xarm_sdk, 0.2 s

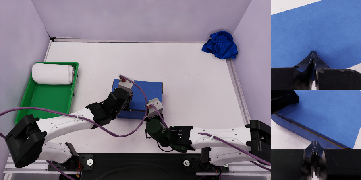R 187 -39 125, 85 38 -36, 40 -91 0, 0. L 270 46 129, 80 -38 -47, -41 -91 3, 0. Camera -178 9 943, 52 1 -85, 1 -100 0
right.set_servo_cartesian([186.8, -38.6, 125.1, 179.3, -69.1, 24.6])
right.set_gripper_position(0)
left.set_servo_cartesian([270.3, 45.9, 128.5, 176.5, -61.9, -21.4])
left.set_gripper_position(0)

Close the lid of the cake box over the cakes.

right.set_servo_cartesian([187.0, -38.7, 125.1, 179.3, -69.1, 24.5])
left.set_servo_cartesian([261.9, 54.5, 108.6, 180.5, -57.9, -24.9])
